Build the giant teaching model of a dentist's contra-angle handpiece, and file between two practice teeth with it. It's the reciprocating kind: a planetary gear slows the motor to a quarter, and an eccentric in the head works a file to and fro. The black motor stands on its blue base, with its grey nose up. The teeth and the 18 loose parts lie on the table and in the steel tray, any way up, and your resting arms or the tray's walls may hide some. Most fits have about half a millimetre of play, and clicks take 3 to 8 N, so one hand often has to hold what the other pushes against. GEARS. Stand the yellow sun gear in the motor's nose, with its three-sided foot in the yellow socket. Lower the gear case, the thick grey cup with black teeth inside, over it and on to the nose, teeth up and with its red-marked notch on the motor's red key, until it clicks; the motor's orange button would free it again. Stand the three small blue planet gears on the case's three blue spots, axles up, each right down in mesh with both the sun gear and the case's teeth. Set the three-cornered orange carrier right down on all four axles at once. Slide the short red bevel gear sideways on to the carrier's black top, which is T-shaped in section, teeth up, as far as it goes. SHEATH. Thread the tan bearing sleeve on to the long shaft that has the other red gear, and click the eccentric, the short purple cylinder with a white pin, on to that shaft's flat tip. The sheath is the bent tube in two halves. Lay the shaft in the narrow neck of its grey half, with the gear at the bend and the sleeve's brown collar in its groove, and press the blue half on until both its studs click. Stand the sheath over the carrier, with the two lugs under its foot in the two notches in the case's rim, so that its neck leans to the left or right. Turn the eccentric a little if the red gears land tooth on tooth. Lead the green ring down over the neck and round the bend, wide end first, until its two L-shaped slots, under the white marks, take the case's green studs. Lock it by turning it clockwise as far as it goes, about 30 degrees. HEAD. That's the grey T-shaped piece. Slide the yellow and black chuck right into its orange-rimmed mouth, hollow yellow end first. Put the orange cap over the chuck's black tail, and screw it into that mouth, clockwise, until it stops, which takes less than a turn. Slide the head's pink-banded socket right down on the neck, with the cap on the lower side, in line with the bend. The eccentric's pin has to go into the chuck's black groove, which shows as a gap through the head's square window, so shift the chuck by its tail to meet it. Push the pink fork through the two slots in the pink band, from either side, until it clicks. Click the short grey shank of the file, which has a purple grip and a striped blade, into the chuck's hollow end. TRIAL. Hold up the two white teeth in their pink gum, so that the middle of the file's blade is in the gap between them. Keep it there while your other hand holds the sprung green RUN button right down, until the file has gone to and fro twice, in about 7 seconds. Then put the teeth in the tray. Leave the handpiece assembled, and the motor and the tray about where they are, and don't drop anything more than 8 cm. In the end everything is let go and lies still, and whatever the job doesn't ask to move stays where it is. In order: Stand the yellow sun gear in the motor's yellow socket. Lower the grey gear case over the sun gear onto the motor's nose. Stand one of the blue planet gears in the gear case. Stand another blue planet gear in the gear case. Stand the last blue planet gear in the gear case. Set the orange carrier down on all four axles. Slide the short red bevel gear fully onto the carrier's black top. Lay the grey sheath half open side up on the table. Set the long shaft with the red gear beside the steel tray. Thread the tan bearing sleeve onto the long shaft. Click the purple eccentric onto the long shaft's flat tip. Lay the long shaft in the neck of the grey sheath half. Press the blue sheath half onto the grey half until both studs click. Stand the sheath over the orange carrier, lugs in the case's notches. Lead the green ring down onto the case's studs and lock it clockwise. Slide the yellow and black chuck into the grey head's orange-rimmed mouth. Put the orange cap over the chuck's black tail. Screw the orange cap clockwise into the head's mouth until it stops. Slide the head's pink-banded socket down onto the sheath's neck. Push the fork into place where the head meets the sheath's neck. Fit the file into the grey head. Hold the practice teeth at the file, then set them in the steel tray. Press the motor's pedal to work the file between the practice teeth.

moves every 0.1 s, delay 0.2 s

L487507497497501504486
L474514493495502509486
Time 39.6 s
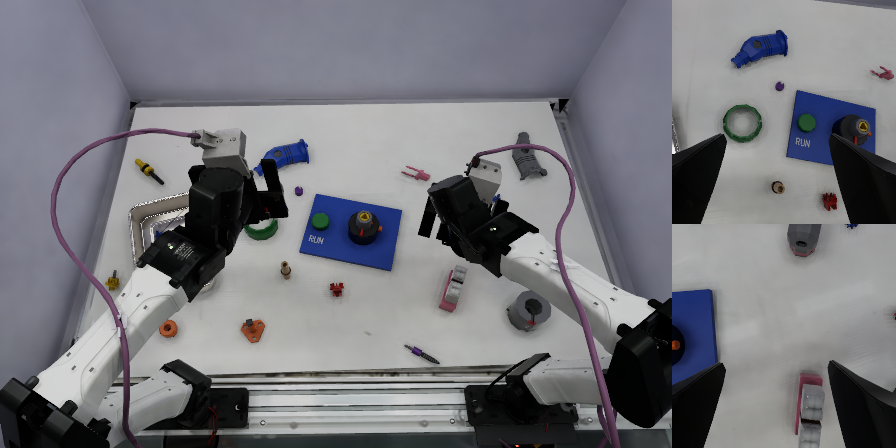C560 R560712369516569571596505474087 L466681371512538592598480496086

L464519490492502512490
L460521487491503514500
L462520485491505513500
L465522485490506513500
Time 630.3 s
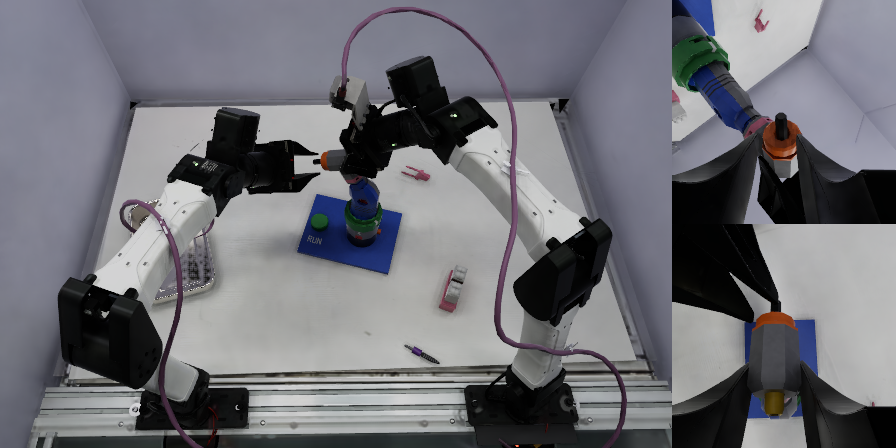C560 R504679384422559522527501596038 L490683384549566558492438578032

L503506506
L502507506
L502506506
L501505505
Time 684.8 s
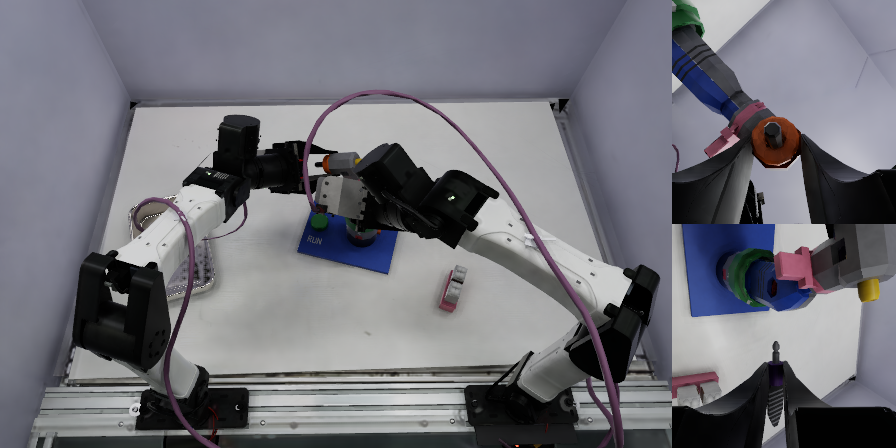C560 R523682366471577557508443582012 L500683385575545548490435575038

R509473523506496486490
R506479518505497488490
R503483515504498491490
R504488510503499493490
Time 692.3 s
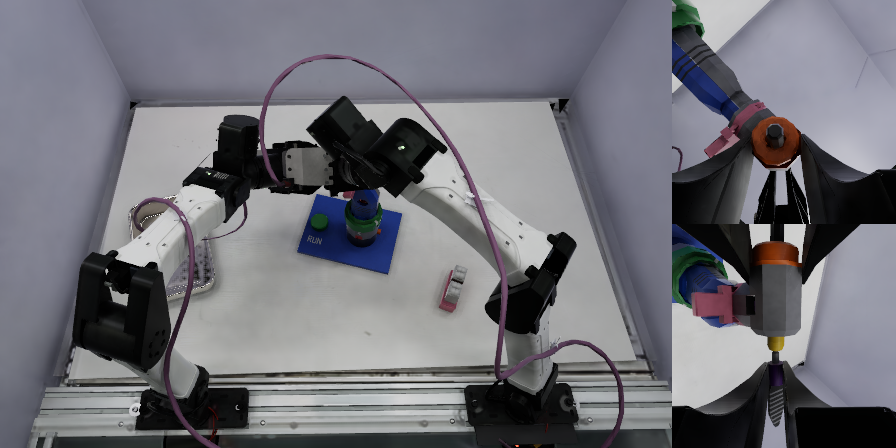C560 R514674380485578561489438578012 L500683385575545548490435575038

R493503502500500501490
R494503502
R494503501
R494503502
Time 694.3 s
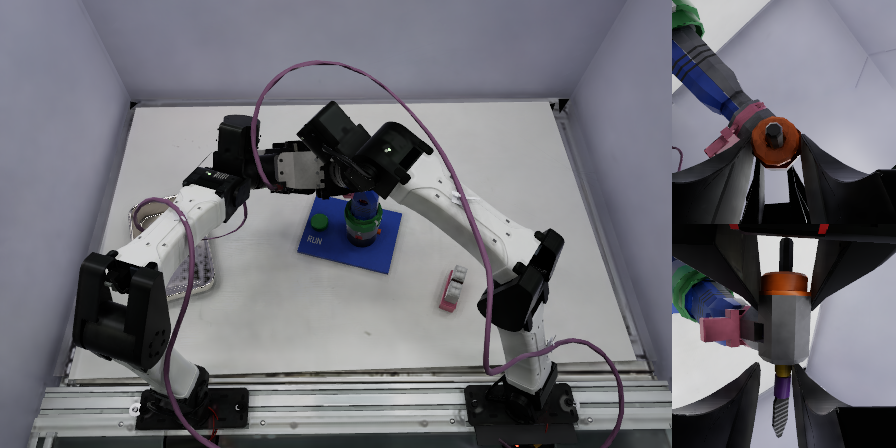C560 R511678381484579560489439578027 L500683385575545548491435575038

R530476491
R525479492
R523485492
R522487492
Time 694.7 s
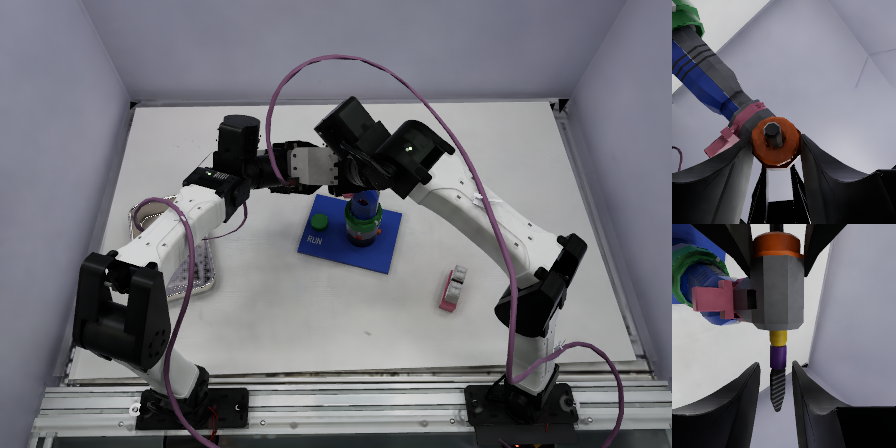C560 R516674379483578560492438578027 L500683385575545548491435575038

R522487492
R521484493
R522484493
R520485493
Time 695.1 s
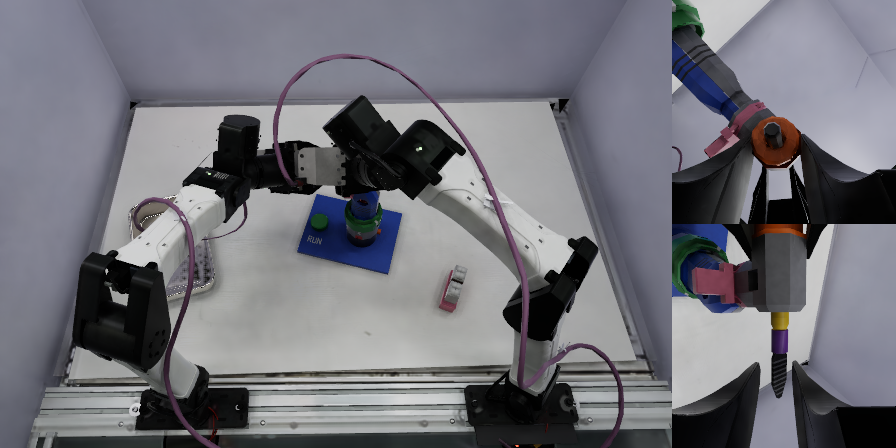C560 R519673379483578560491438578027 L500683385575545548491435575038

R517487494
R515488494
R513490495
R513490495
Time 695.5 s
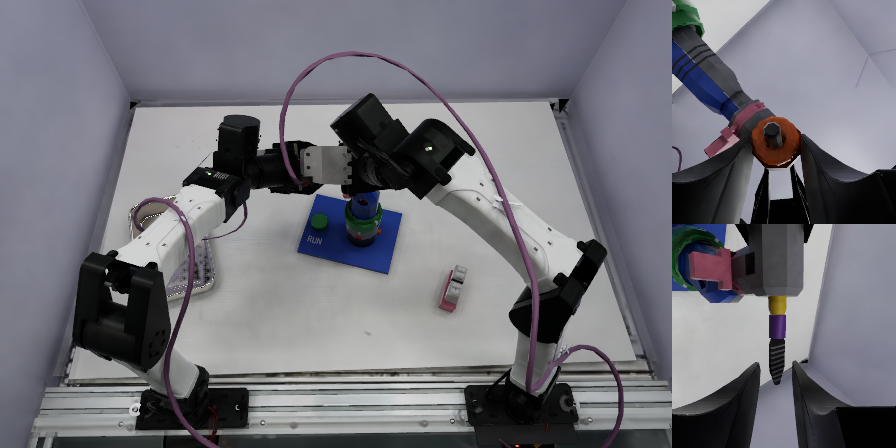C560 R521672378483578560491438578027 L500683385575545548491435575038

R513490495
R512490496
R509493497
R504497499
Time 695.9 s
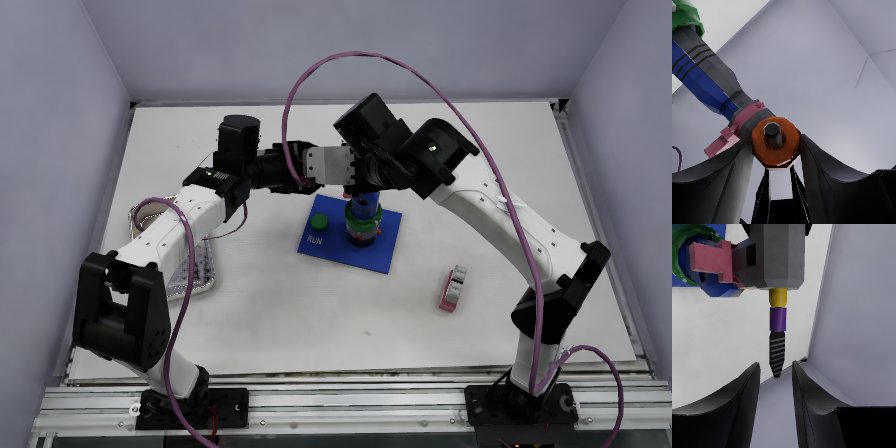C560 R523670377483578560491438578027 L500683385575545548491435575038

hold
R499503501
R499502501
R498502502
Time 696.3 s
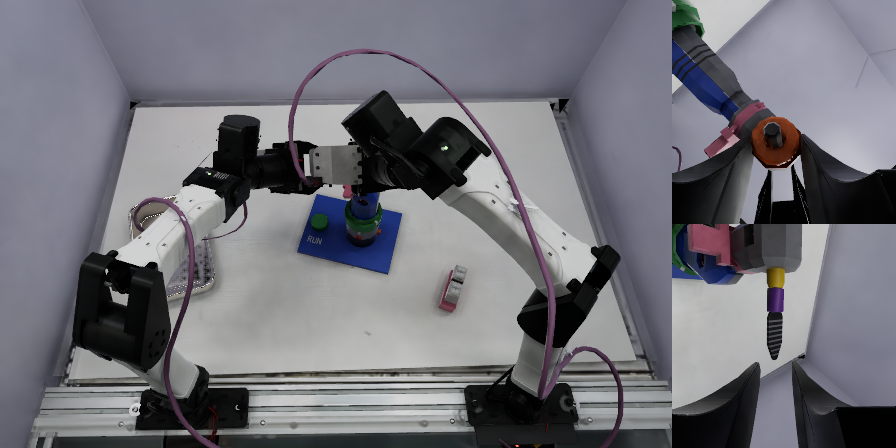C560 R525668377483578560490438578027 L500683385575545548491435575038

R498502502
R498502501
R498502501
R499502502
R499502502
R499502502
R498502501
R502501498494498503500 L500500501500500500523
R506499495488496507500 L499500501500499500523
R512502488482494512500 L499500501500499500522
R516503481479493516500 L498489504503499498500
R517509472477491518500 L493484501504499498500
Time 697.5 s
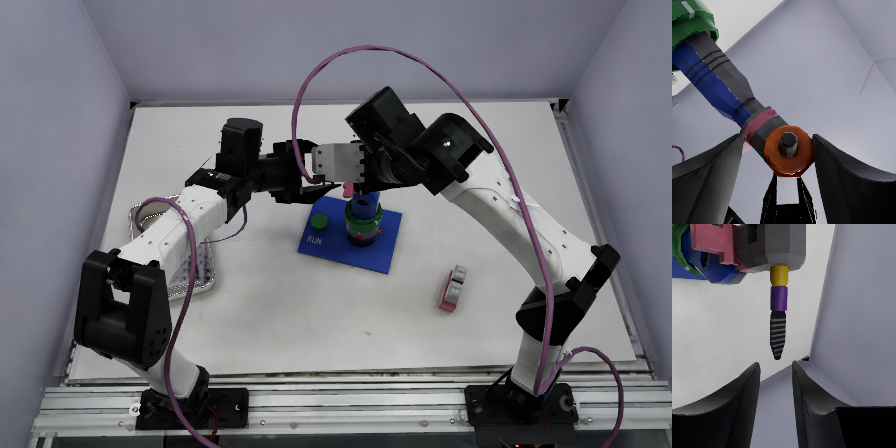C560 R526669377481580557491441580027 L500687384574548546492437578059

R518508464478490521500 L487481498504499498500
R518507460480491524540 L479476493504499498500
R517507460482492526540 L471472487504499498500
R513508464484494528540 L467467483505500498500
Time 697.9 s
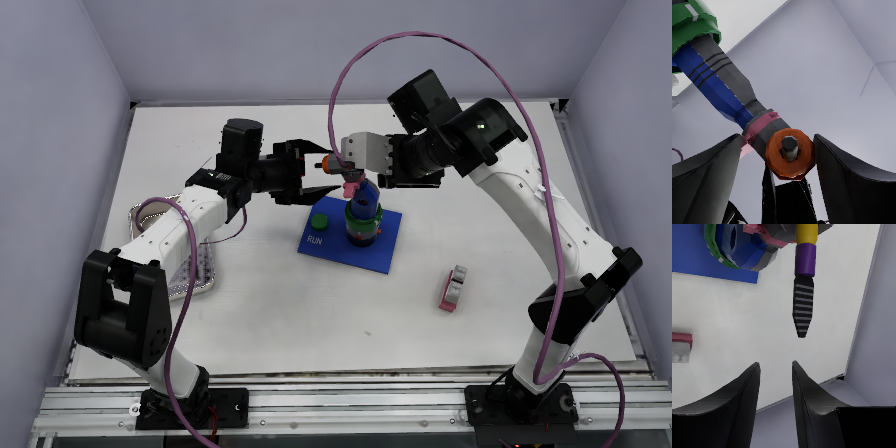C560 R535675374471587539497459591033 L500687384574549546492438578060

R509509468486495530521 L466463480506501497500
R507511471489497532515 L477467485506502496500
R506511472491498533505 L487473490506502496500
R505510473495499534500 L496480495505503496500
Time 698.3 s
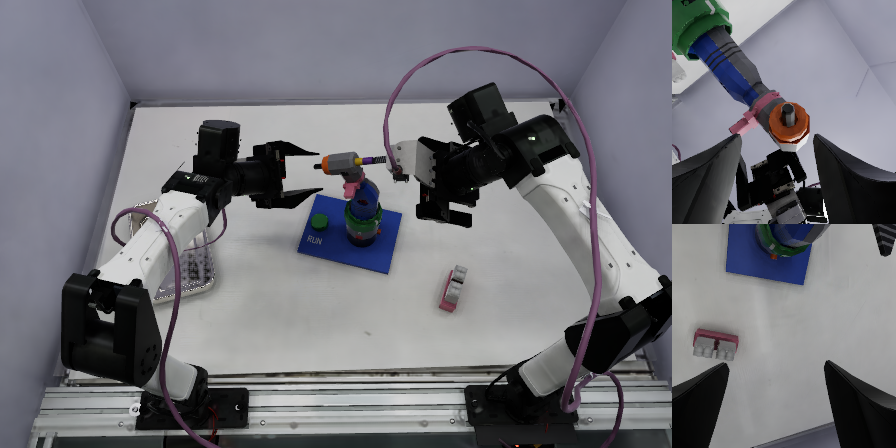C560 R545682365454586523506477597083 L491683380572550548491439578060

R503509476497499534500 L498482497505502497500
R503510478500500534500 L498481499506502497500
R502511480502501534500 L498480500507501496500
R502514482504503533500 L498480501507501496500
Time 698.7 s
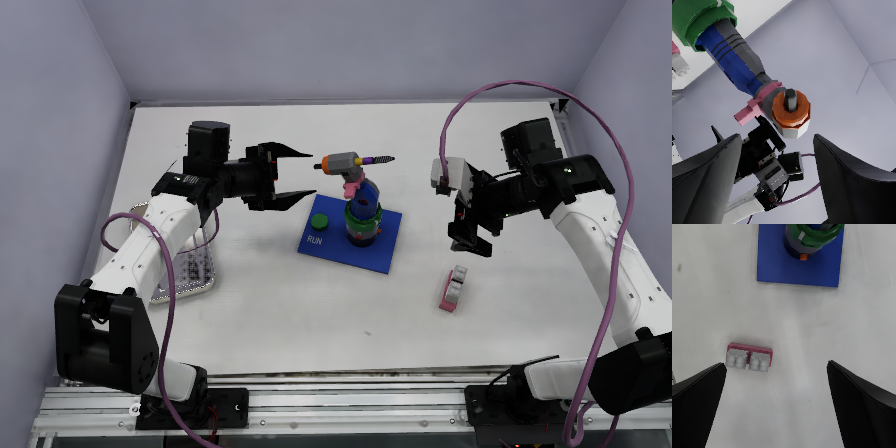C560 R554691357436575519518490598085 L489682378573550546491440579060

R501514484506503533500 L498481501507500497500
R499512487508503531500 L498485502506500498500
R498511490510502529500 L499491503504500499500
R496509493511500526500 L500496503
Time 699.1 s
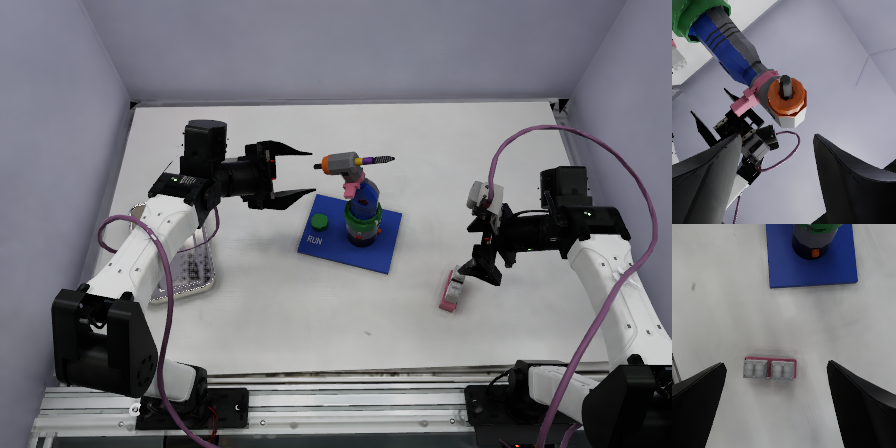C560 R560702351422558526531499595085 L489679377575547547491437577060

R495506495512499523500 L500498503
R493498498511497518500 L500499503
R492496498510497515500 L500500502
R492494499510496513500 L500500502
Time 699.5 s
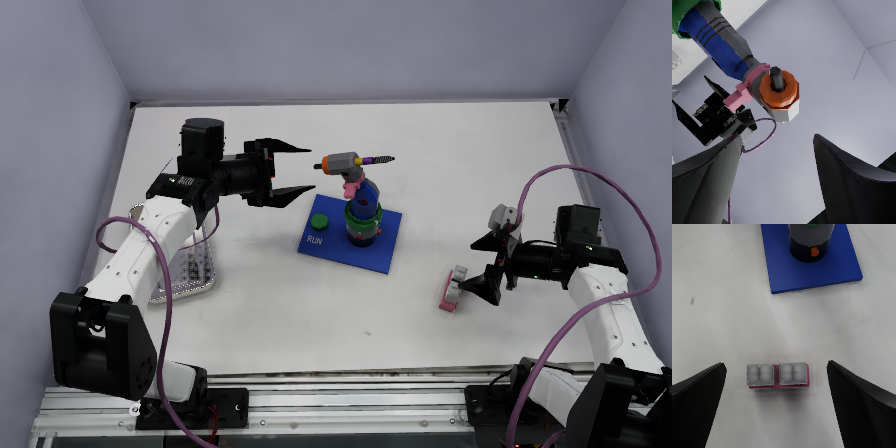C560 R562712348415541534538504592085 L489677378575545548491435576060

R493498497508497513500 L500500502
R494496497506497511500 L500500502
R494495497506497510500 L500500502
R493495498505496510500
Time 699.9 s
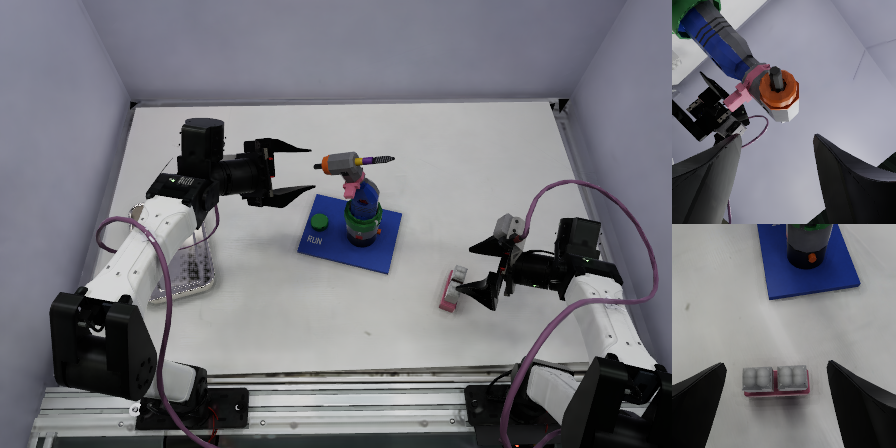C560 R562714348413534536539501592085 L489677378575545548491435575060

R493498496504496510500
R493500496503496510500 L500502501
R494499496504497510500 L500502501
R494496496504497509500
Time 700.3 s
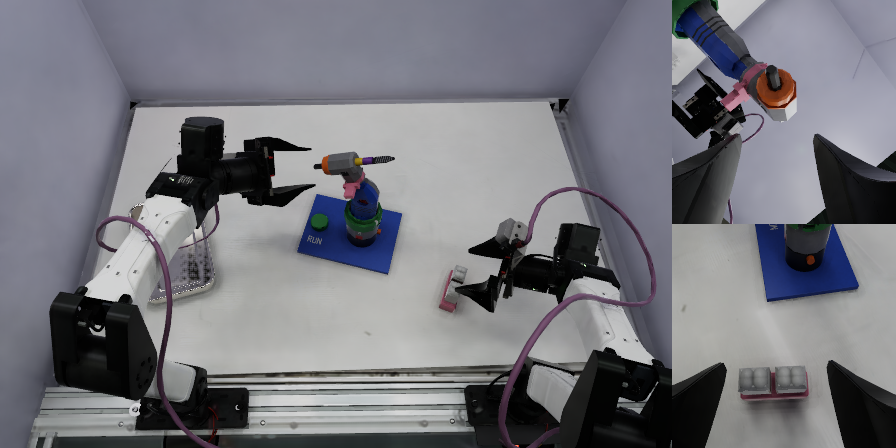C560 R562716349412530537539500592085 L489677378575545548491435575060

R493493497503497508500
R493490497503496507500
R493490496502496507500
R493491495500496508500
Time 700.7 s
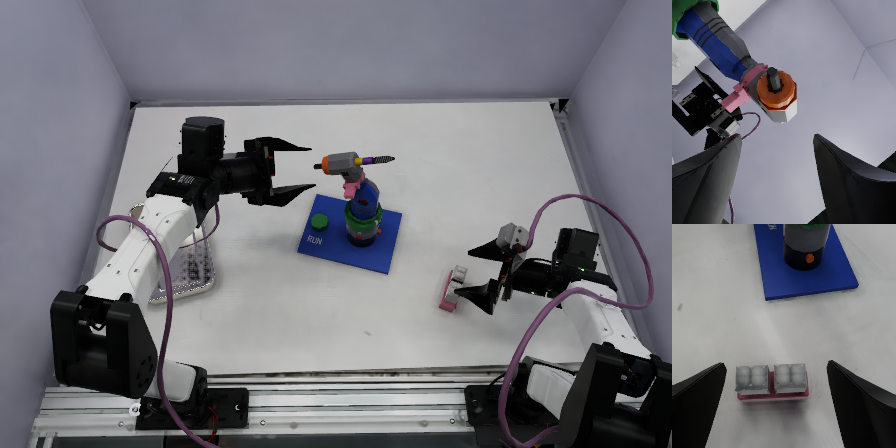C560 R562718349412528538540499592085 L489677378575545548491435575060

R492491494500496508500
R493491495500497507500
R495492496500498505500
R496494497500499503500
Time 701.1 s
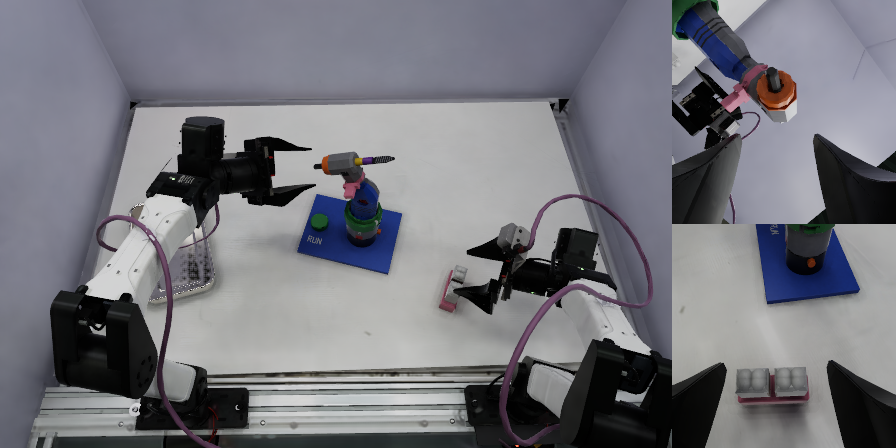C560 R562717349411525537538500592085 L489677378575545548491435575060

R498496497
R499498498
hold
hold
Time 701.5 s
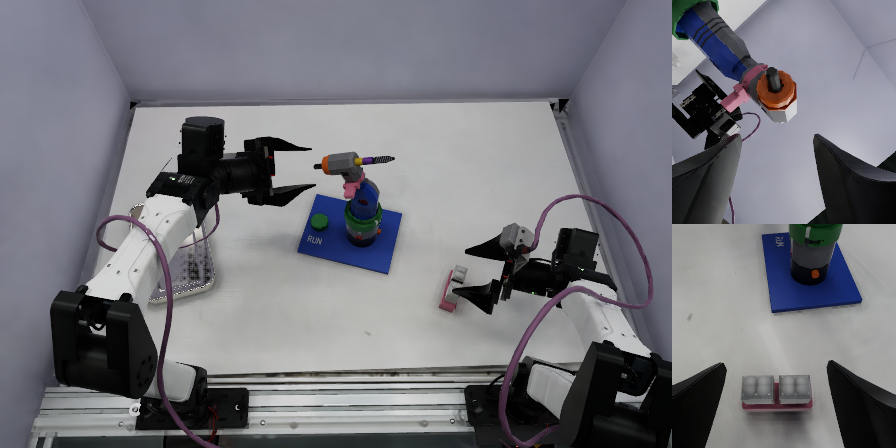C560 R560715348409522536537499593085 L489677378575545548491435575060

R500502500
R500502500
R500502500
R501502501
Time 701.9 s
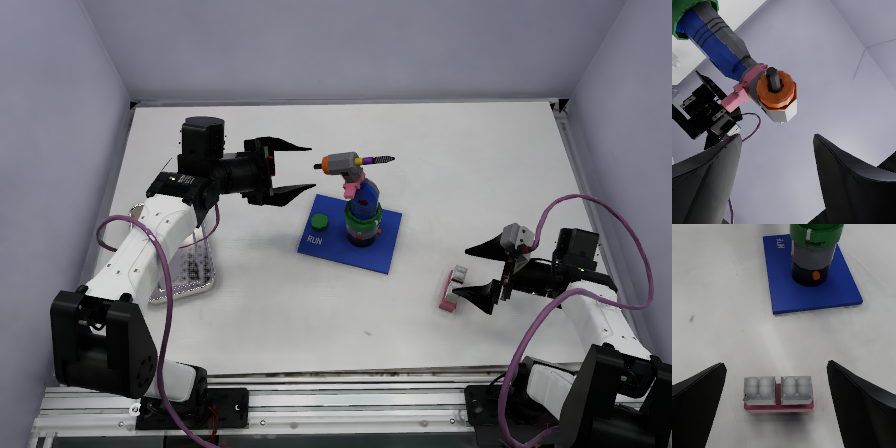C560 R560715348409521536537501593085 L489677378575545548491435575060

R502502502
R502501502
R501501502
R501501502
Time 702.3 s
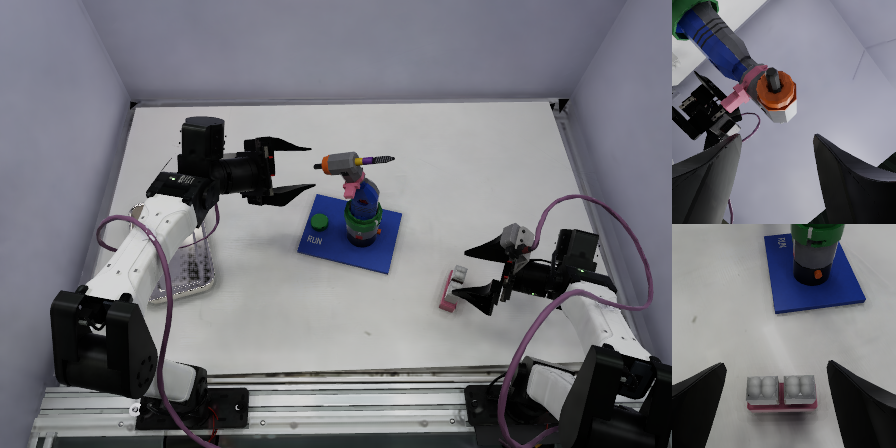C560 R560715347409521536537502593085 L489677378575545548491435575060

R499509503502499502500
R497517503503499504500
R495522503503499506500
R494517504505498507500
R495510507507498506500
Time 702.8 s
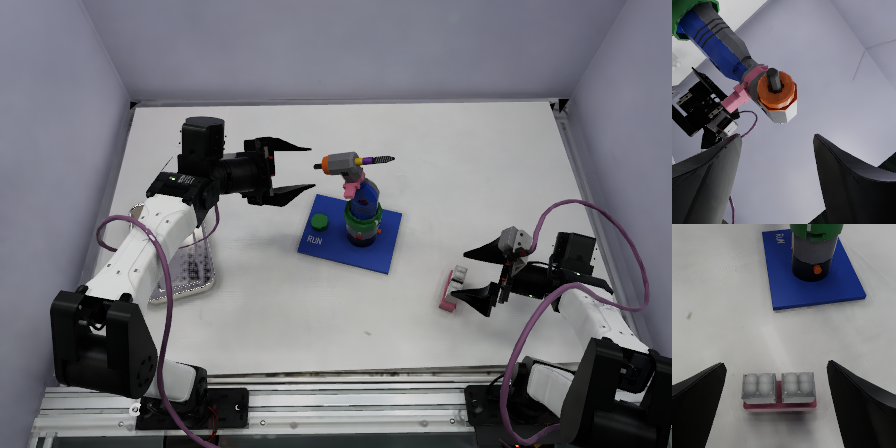C560 R560720347409521536537502593085 L489677378575545548491435575060

R496507508507497504500
R497505506506497503500
R497503505505497502500
R496503502504497502500
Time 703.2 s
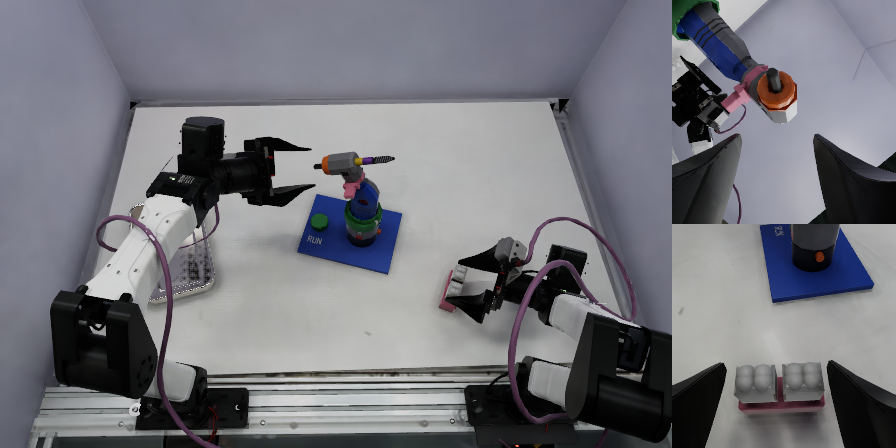C560 R560726348409517538538503592085 L489677378575545548491435575060

R496504500503497502500
R496503499502497502500
R496504499501497502500
R495505498501497502500
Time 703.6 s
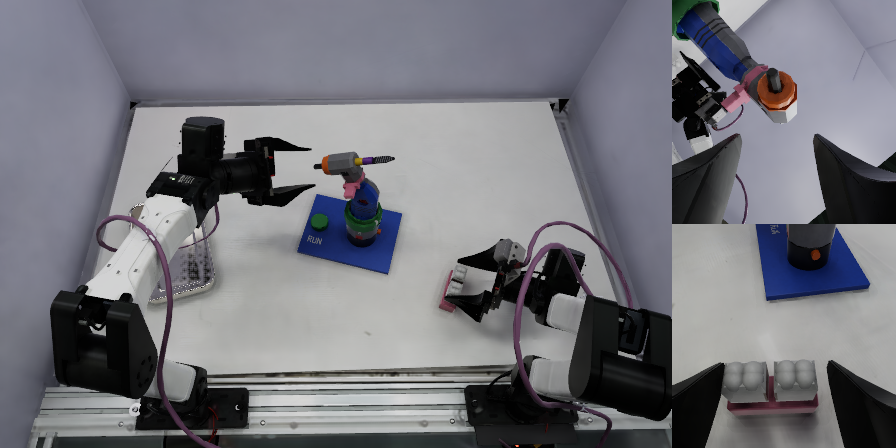C560 R560729349409515538538500592085 L489677378575545548491435575060

R495504498501497502500
R495501497501497502500
R496497498501497501500
R496497498501497501500
